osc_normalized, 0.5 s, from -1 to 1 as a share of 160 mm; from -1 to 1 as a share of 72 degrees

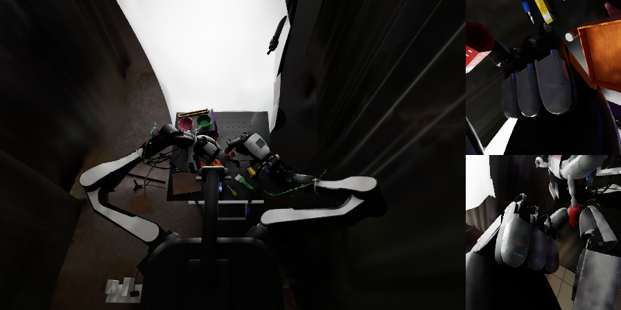R 282 -53 304, -18 98 -8, -83 -20 -52, 14, tips 37 91 68, 37 51 73, 23 74 6, 39 72 -7, 54 70 -19. L 311 -41 224, -24 -96 11, 45 -21 -87, 24, tips 34 -99 75, 36 -48 76, 19 -74 13, 34 -73 -1, 48 -73 -14. Camera -162 -47 1163, 46 -2 -89, -7 -100 -1

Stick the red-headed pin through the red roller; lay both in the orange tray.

[0.062, -0.002, -0.073, 0.039, 0.014, 0.001, 1.00, 0.000, 0.000, 0.000, 0.000, 0.000, 0.000, 0.000, 0.000, 0.000, 0.000, 0.000, 0.000, 0.000, 0.000, 0.000, -0.007, -0.009, 0.008, -0.003, 0.004, -0.003, 1.00, 0.000, 0.000, 0.000, 0.000, 0.000, 0.000, 0.000, 0.000, 0.000, 0.000, 0.000, 0.000, 0.000, 0.000, 0.000]
